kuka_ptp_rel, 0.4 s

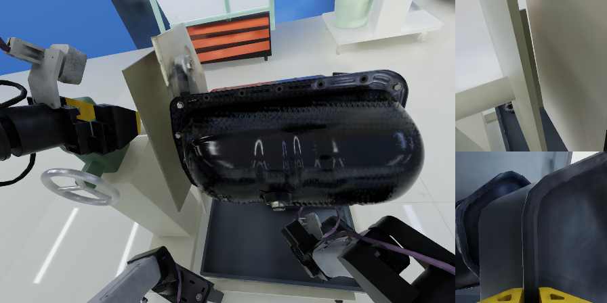R joints 57 140 64 -3 34 16, 283 -39 280, 55 -16 -82, 47 -75 46, 7. L joints 40 57 102 -85 32 24, 188 353 842, 84 1 -54, 1 -100 -1, 94. Camera 45 29 1031, 50 40 -76, 41 -89 -20

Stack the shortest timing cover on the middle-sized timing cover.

R: PTP_REL {A1 -0.03, A2 -0.21, A3 -0.29, A4 0.39, A5 -0.01, A6 -0.36}
R: GRIP(0.0)
